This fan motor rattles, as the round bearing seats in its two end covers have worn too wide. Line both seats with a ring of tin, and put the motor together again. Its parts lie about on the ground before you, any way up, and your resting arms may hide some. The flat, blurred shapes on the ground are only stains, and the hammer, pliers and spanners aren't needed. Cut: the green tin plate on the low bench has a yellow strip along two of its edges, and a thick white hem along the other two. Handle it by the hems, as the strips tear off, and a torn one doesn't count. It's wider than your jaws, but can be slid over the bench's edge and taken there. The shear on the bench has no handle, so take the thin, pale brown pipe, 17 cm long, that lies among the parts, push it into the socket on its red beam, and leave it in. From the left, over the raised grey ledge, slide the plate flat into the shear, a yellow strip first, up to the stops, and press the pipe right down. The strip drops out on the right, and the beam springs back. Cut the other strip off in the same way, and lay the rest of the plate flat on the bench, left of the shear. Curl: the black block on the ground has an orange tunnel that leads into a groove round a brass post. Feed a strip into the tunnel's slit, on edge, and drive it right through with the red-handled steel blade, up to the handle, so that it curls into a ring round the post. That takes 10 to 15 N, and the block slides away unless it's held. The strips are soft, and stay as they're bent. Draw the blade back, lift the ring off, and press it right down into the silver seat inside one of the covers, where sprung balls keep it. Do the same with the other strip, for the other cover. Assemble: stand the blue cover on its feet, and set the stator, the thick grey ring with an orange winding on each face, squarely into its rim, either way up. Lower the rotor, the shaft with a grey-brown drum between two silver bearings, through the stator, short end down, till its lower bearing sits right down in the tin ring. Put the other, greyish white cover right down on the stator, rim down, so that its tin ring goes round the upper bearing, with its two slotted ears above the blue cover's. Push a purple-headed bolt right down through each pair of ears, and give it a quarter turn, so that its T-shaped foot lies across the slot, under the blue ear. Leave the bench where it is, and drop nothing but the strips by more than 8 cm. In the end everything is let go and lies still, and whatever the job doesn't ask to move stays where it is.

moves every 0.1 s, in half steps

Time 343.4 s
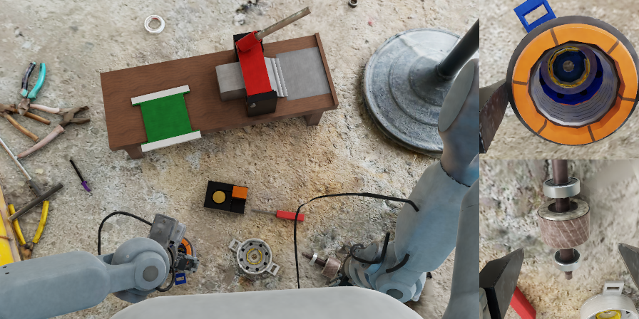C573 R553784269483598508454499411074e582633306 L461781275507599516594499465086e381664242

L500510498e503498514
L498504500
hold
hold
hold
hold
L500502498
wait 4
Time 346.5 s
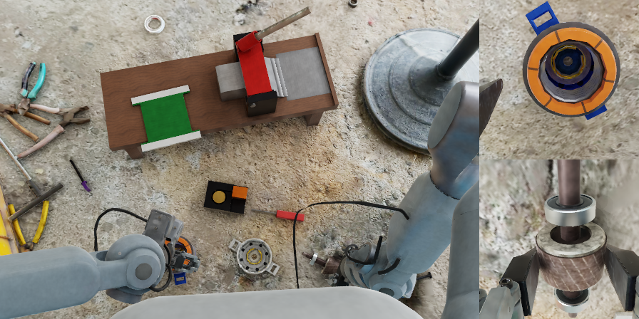C573 R553796270483598508456499410047e582643303 L461771276507598516594499466101e378658245

R500500500500500500460
R500500500500500500460
hold
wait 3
R492472503498504502490 L500488504512506497460
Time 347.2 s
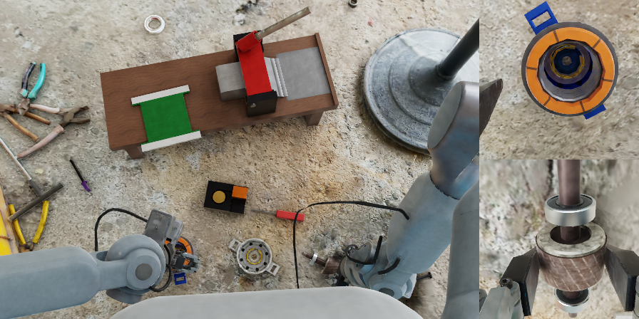C573 R553795270483598508456499410047e582642303 L461770277508598518594499465096e377657245

R485442507496508502490 L501476508525510494460
R483446507496508504490 L502480494517508493460
R465464515491518507490 L504478494517510491467
R448474524485528509490 L501468508529514490480
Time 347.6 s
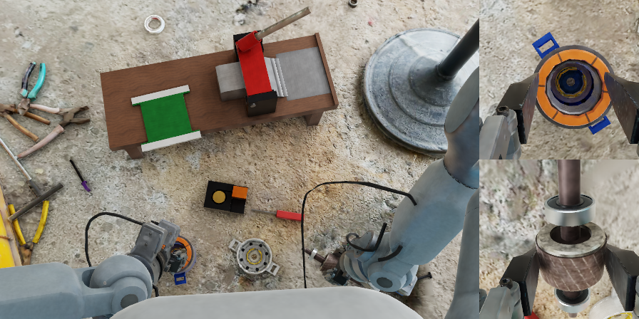C573 R549787272481598503446492416047e585634305 L462764280515593535591501458047e373652239

R433472537485532511490 L500468500529514490490
R433472539487532511490 L502468496527514488500
R437472540487532511490 L502468500529514488500
R437472538485532511490 L498470500529514490500
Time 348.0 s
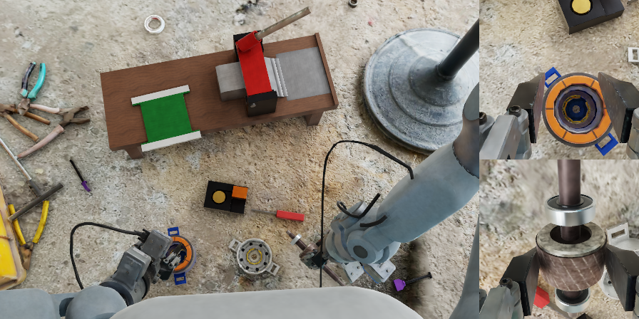C573 R538782278475597497428479434047e590629304 L463756282527580553586505449041e369646233

R437472540485532509490 L500470500529514490500
R435472539483532509490 L496472504529514490500
R433470537483532509490 L494474502529514490500
R435470539483532507490 L492474503531514492500
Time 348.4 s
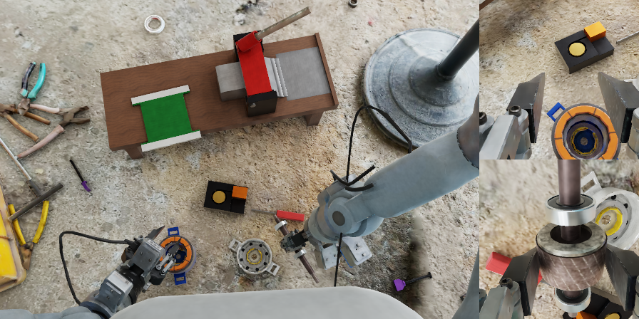C573 R527777284470595490415469457047e592627303 L464748284540563567580511441041e367641228

R435470539483530509490 L494476502529514492500
R435470539483530509490e513506493 L494476506529514492500
R437472540483532507490 L491474507531512492500
R435472537482532505490 L491474507531512492500e501508486
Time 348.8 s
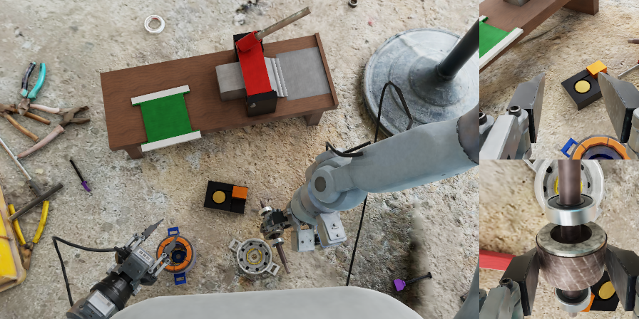C573 R516772291464592485409462483047e594628302 L464741286552542574575519437041e367641227

R435472535480530505490 L497482508529514492500e505516488
R435472537482530505490 L498484522529512492500
R437472536482530505490 L506494531516506497500
R435472533480528505490 L511504535
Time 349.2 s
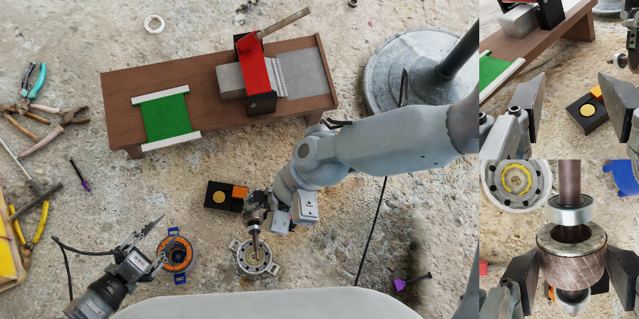C573 R505768297459589480409460511047e591629303 L465739289558530576572524435041e368645227

R435470535480528505490 L523504542
R435470537480530505490 L525508544
R435472535478528502490 L514504529
R435472535476526500490 L503498514
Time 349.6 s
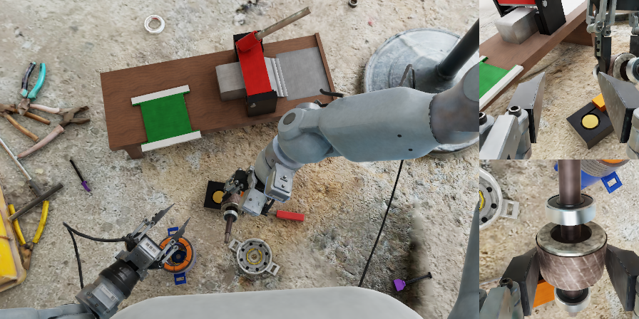C573 R494763302454585474414464537047e587632304 L469740294559529576572525435041e369648229

R458480525488516501490e492516499 L497498508
R464482523492514503490e498516498 L497498508
R463482517484518501490 L497498508
R454478523486516503490 L497498508
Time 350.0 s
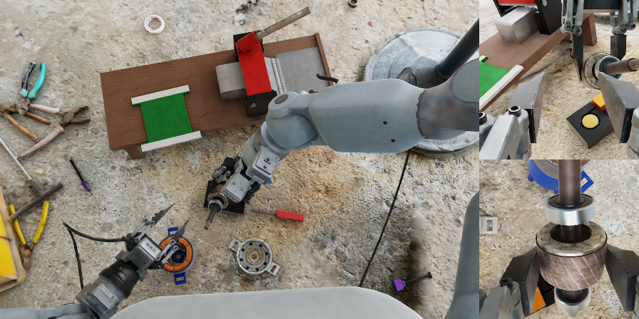C573 R487760306451582471419469551047e585634305 L469740294559529576572525435041e369648229

R469482518494510504490 L497498508
R477488512494508502490 L498500506
R475486510492508501490
R473484514494508502490
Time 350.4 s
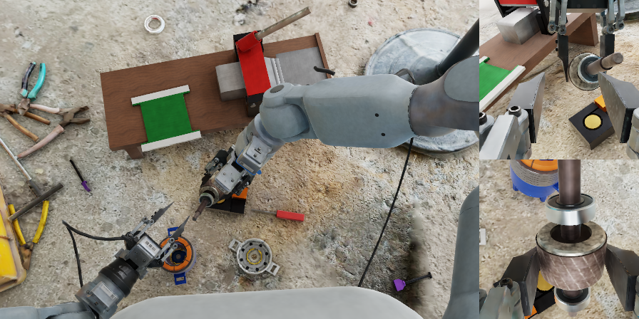C573 R483759308449581470423473558047e582636305 L469740295558529576572525435041e369648229

R477486512496508502490
R479488511496506502490
R479488509494506504490
R477488510496506504490e498512498
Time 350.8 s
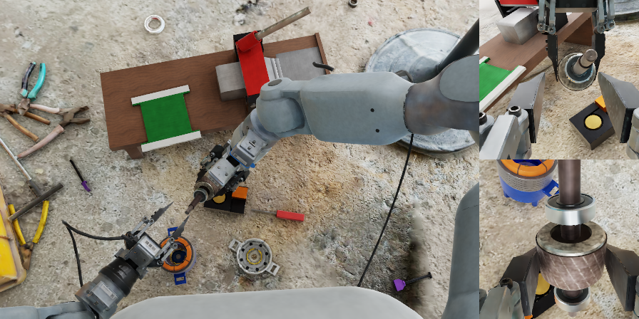C573 R481758310448579469426475562047e581636305 L469740295558529576572525435041e369648229

R479488509496506502490 Le501504490
R484488505 Le501504490
R490492503
R492494501
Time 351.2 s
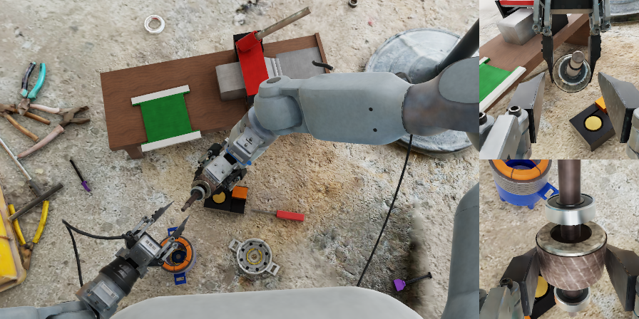C573 R480757310447579469427476564047e581637305 L469740295558529576572525435041e370649228

R492492501
R492492503
R492492503
R492492503
R492492503
R492492503 L513508511
R492494501 L522514522500500498500
R496496500 L524510526
R496496500 L516510523
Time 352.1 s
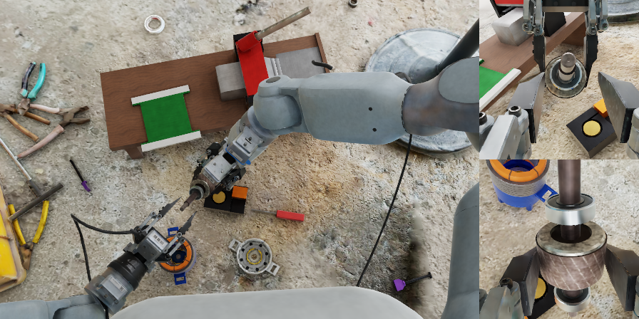C573 R479757310447579469427476564047e581638305 L473742298559529576572525435041e371652230

R498496500 L509506515
R498498502 L507502513
R498498502 L507502515
L511502515
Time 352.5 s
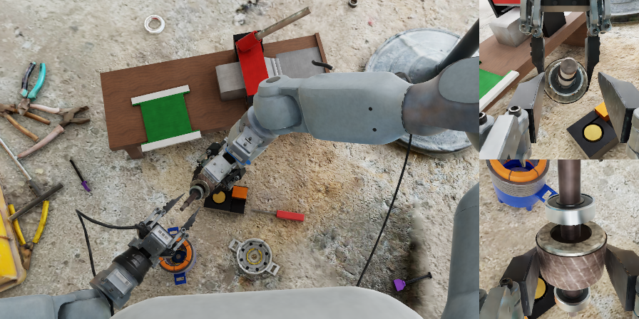C573 R479757310447579469427476564047e581638305 L474743300559529576572525435041e372654231

L509504515
L509504515
L509502515
L507500511
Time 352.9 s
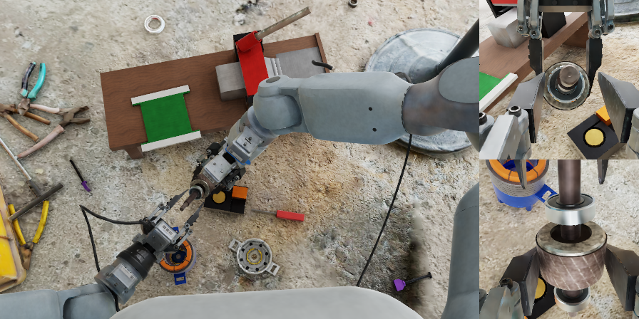C573 R479757310447579469427476564047e581638305 L476744303559529576572525435041e373656232

L504500506
hold
L502498502500500498460
L502498502500500498460
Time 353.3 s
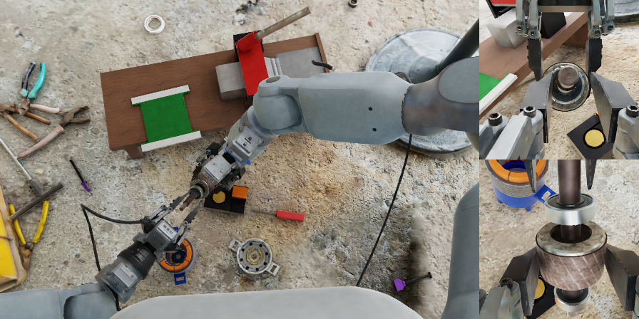C573 R479757310447579469427476564047e581638305 L476744303559528576572525435021e373656232

L502498504500500498471
R498498502 L504500498500500498489
L504500498500500500488
L504500498498500500488
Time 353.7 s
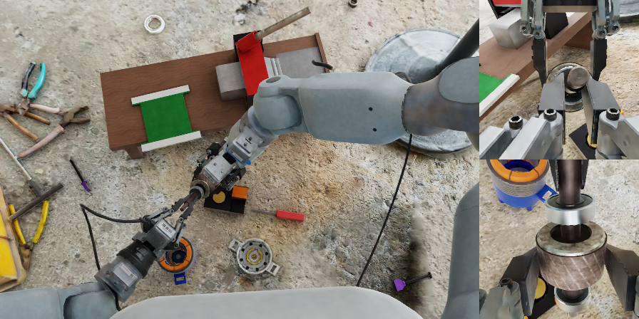C573 R479757310447579469427476564047e581637305 L475744303559528576572525435013e373656232

L504500498
L504500498
L504500498
L504500498
L504500498
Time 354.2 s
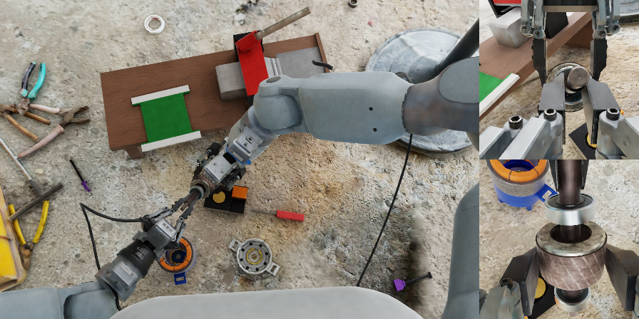C573 R479757310447579469427476564047e581637305 L476744304558529576572525435013e373656233

hold
L502500496
L502500496
R498498500500500500533 L502500498
R498500500500500500533 L502500498
R502502500500498500528 L504498496
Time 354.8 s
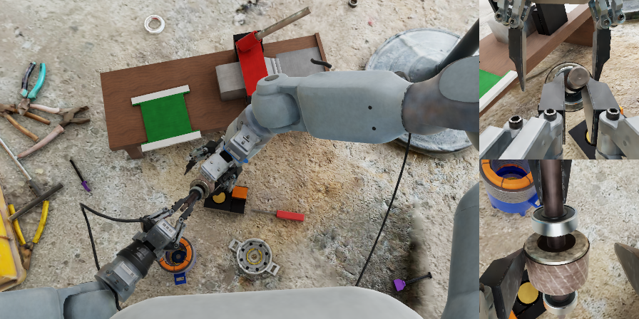C573 R476754311444577469428474564073e581637305 L475745303558530576572524435013e373656233

R514512497500498496510 L504494498
R518518497 L504492500
R518518497 L504492500
R518516495 L504492500
R518516495 L504492500
R520518497 L504492500
R520518497 L504492502
R536492505 L504494502
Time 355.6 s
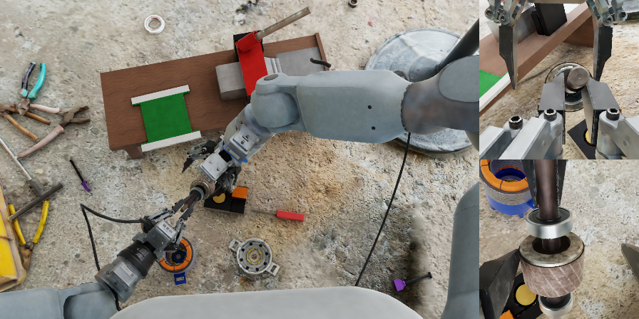C573 R477753311444577469428474564078e581636305 L475745303558529576572524435013e373655232

R549468514 L504496502
R551464518 L504496502
R525466488488498495522 L501478492493510508490
R507466458476498496522 L495462484487520515490
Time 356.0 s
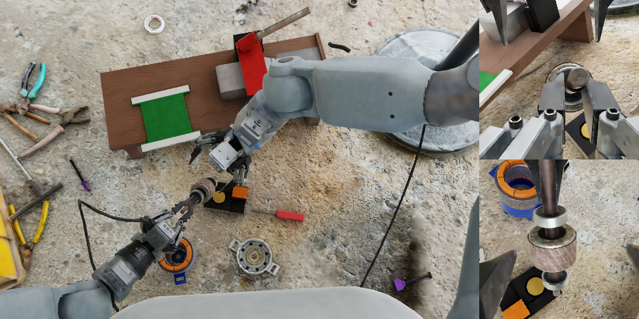C573 R481743311445575465428478566091e586631305 L475743301561535571567525430013e371651232

R492474449474496496515 L493450487487520515490
R486482445472496496500 L499452490487518513490
R489492455478496496500e488524499 L501462492489512509490
R493496455480498495500e490528497 L497468492491512511490
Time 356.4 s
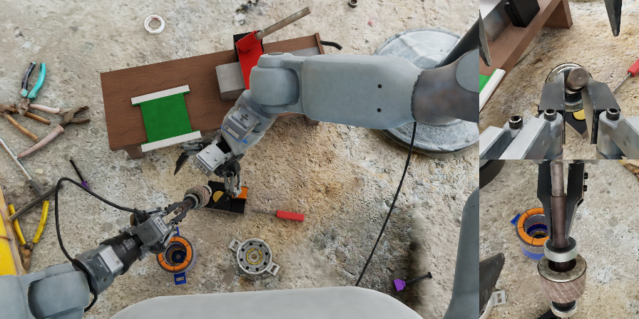C573 R475736301445567451427489567100e583633306 L473737297564549559555523420013e366637228

R486488447474498494500 L495470486489516513490
R489492453478496496500 L494470494491512509490
R505508480490498495500 L493474491491514511490
R516518495498500494500 L488482477487520517490
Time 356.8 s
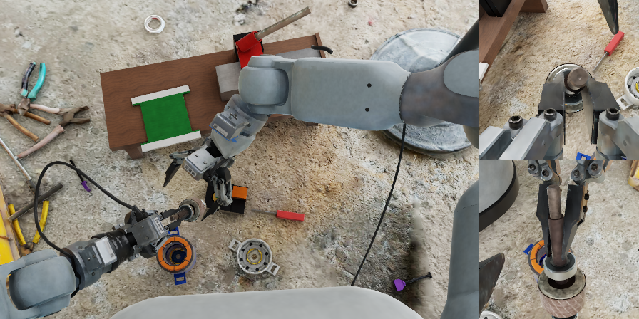C573 R471733294445561443426496567100e580636306 L471735291565562545542520412013e364629224

R516518495 L482484473485522519490
R517516493 L484484473487522517490
R518518495 L484490473487520517490
R518518497 L484496471485520519490
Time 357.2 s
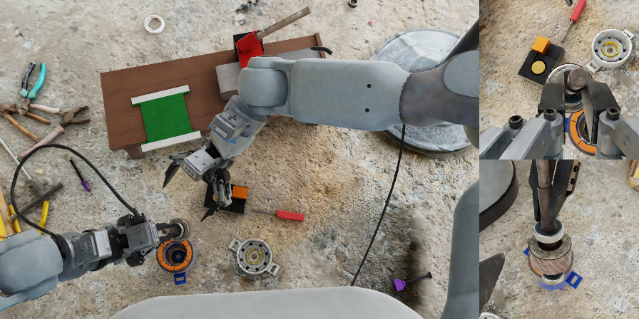C573 R471733294445561443426496567100e580636306 L467735283561575525525512404013e363624221

R518518497 L487502479487520517490
R518518497 L491508487489516513490
R518518497 L492510493491512511490
R512512497 L492512497493510510490
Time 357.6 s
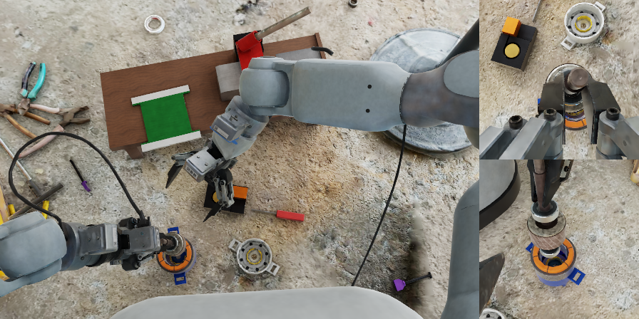C573 R472734294446562443426497567100e580636306 L465737278555583511512505401013e363625224

R508508499e504512496 L494508502496508506490
R504504498e504512496 L494508502496506506490
L494510502496506506490
L496510502496506506490
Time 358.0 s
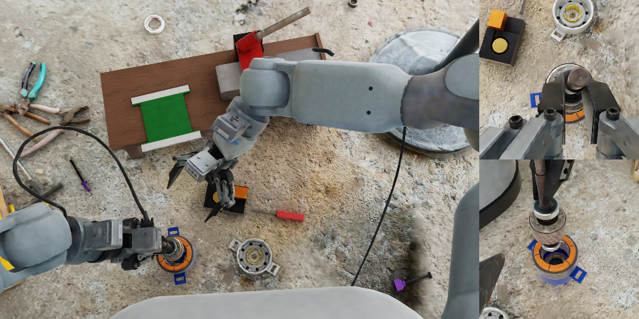C573 R473734294447563443426498567100e581637305 L465740276552585504506502400013e364627226

R502502498 L494510502495504508490
R504502498 L496504504496502504490
R502502500 L500500506
L499498508
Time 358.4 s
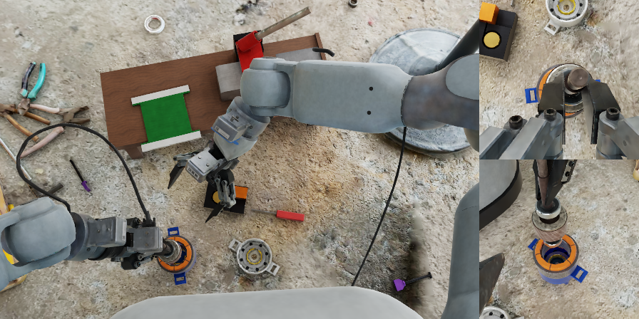C573 R473735294447563443426498567100e581637305 L464741275550587501504499400013e364628228

L500496506
L500496506
L500496506
L500496506
L500496506
L500498504
hold
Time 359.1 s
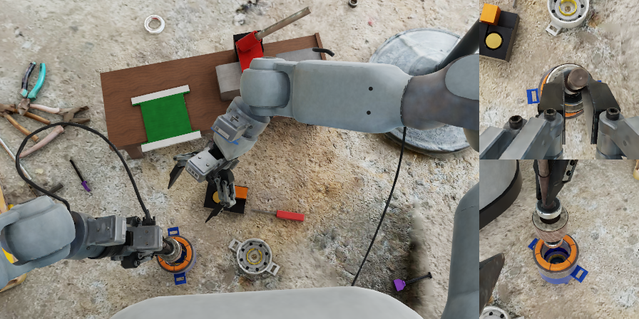C573 R473735294447563443426498567100e581637305 L464741276550587502504499400013e364628228

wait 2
L498522502
L496542500500500498490
L494550496
L495550486
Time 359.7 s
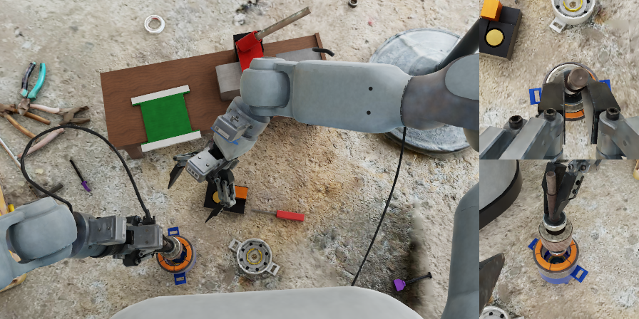C573 R473735294447563443426498567100e581637305 L463747278551586503505500400013e365631230

L499544488
L501536490
L499530490
L499520490
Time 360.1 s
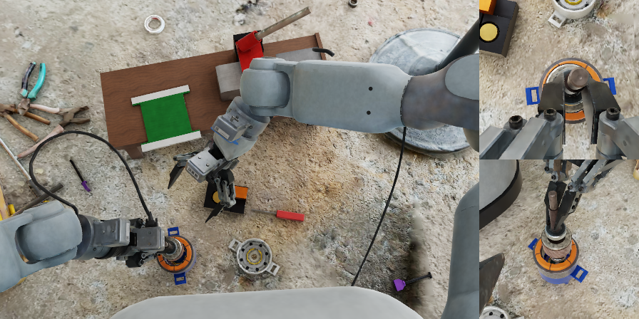C573 R473735294447563443426498567100e581637305 L463753278551586503505500400013e366634233

L501518490
L503518490
L501520490
L499520488
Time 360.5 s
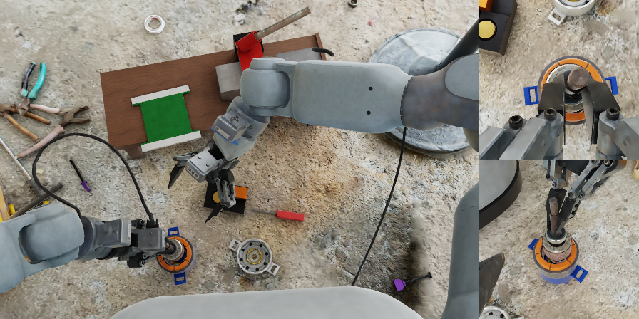C573 R473735294447563443426498567100e581637305 L463756278551586503505500400013e366635234

L501520490
L501516490
L501510490
L501506490
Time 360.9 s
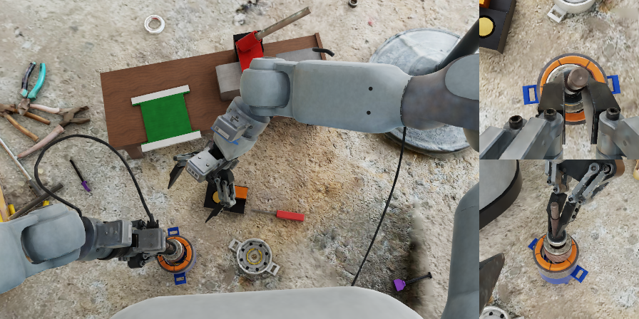C573 R473735294447563443426498567100e581637305 L463758278551586503505500400013e366636234

L503504488
L503504488
L501504490
L501504490
L501504490
L501504490
L501504490
L501504490
L501504492
L501504492
L501504492
L501504492
hold
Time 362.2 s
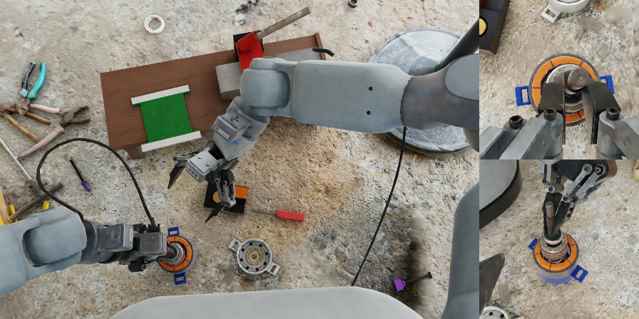C573 R473735294447563443426498567100e581637305 L464758276551586501504499400013e367637234

L500498506
L500498504
L500498506
L499498508
L499498508
L499496508
L500496506
L500496506
L500496506
L500496506
L500498506
L502498506
L502498506
L502498506
L502496506
L502496506
L502498506
L502498504
L502498504
L500498504
L500498504
L500498504
L502498504
L502500504
L500502504
L500506502
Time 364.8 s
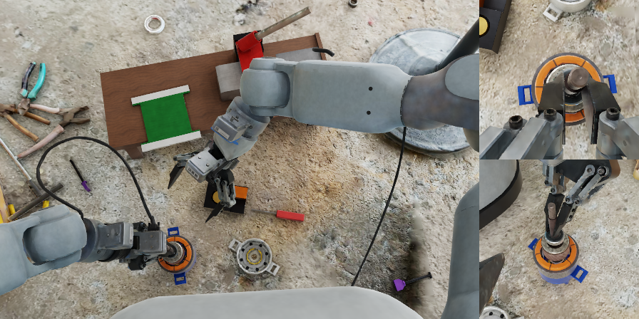C573 R473735294447563443426498567100e581637305 L463759276551586501504499400013e367637235

L502510502
L502508500
hold
hold
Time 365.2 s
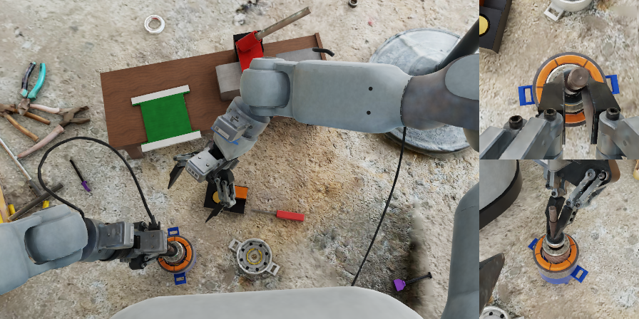C573 R473735294447563443426498567100e581637305 L463759277551586502504499400013e367638235

hold
L500508498
L500512498
L500514498
L498514498
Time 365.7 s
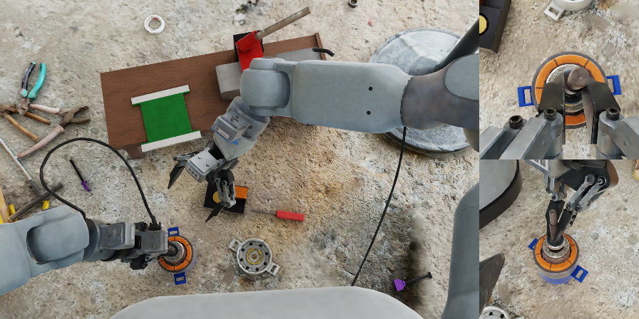C573 R473735294447563443426498567100e581637305 L464761277551586502504499400013e367638236

L498514498
L498508498
L498506498
L498506498
L498506498
L496506498
L496506498
L496506498
L496506498
L496502498
L496496496
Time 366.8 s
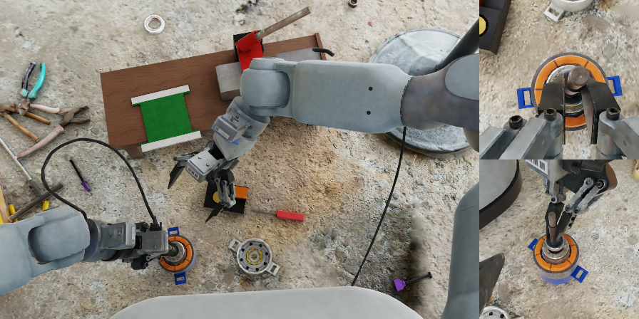C573 R473735294447563443426498567100e581637305 L464762277551586502504499400013e367639236

L494496496
L498498498
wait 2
L500502498
hold
L500506498
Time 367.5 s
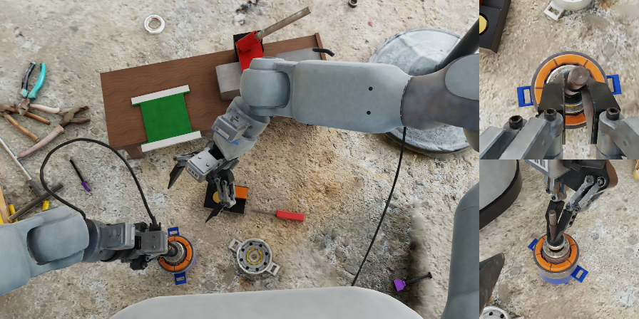C573 R473735294447563443426498567100e581637305 L464761277551586502504500400013e367639236

L500512498
L500510496
L498508496
L496506496
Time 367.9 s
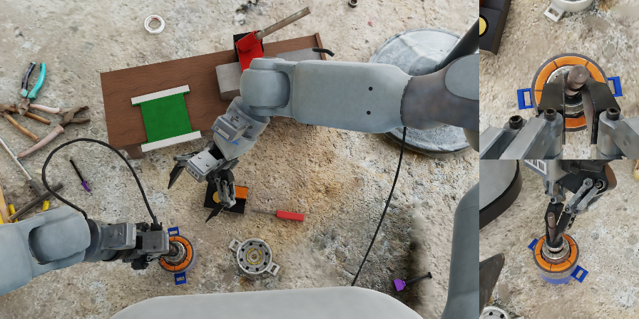C573 R473735294447563443426498567100e581637305 L464762277551586502504500400013e367639236

L496506496
L496508496
L496508496
L496506496
L496506496
L494502498500502500490
L494496498
L494496498
hold
